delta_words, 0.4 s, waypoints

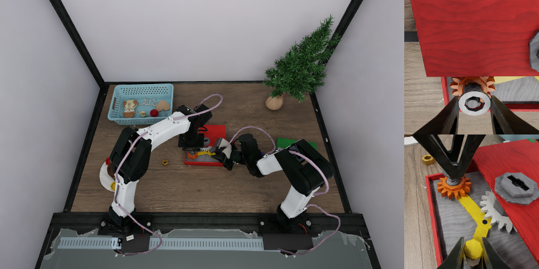R 33 902 448, -82 47 33, 37 0 93, 15. L -62 881 461, 0 100 0, 100 0 -4, 27. Camera 952, -2 85 52, 100 2 0

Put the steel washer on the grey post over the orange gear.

R right 0 close 4 L left 1 up 3 near 2 tipaway 0 close 4
